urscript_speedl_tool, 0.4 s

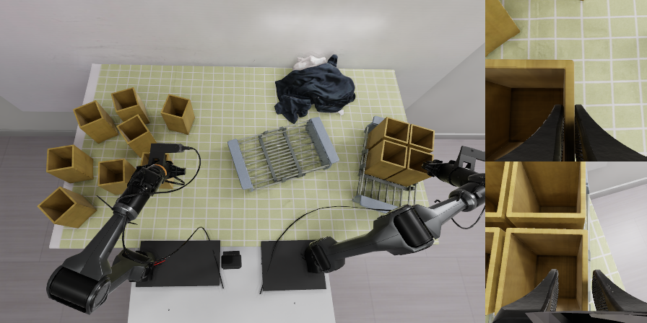R 677 804 291, 15 82 56, 96 2 -29, 30. L -218 830 287, -1 88 48, 100 3 -3, 6. Camera 982, 4 94 35, 100 -4 0

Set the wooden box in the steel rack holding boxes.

speedl(in_tool([0.071, -0.109, -0.047, 0.09, 0.07, -0.34]), a=5) # right
rq_move(179) # right
speedl(in_tool([0.031, 0.075, -0.035, -0.14, 0.09, 0.43]), a=5) # left
rq_move(255) # left
